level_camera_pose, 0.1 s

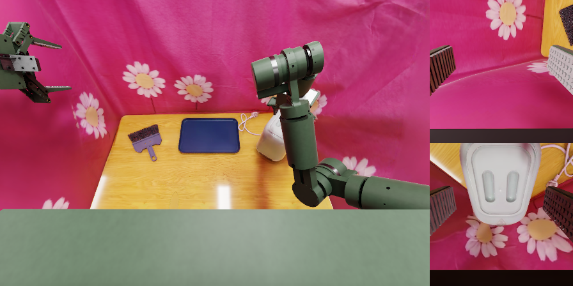R 268 492 415, 27 90 35, -79 0 61, 83. L -389 273 397, 2 62 78, -2 78 -62, 85. Camera 745, 0 85 53, 100 0 0
R567623354527590535421500561083 L403568349502562578498578438085

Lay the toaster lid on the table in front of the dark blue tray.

R568626355527590535421500561053
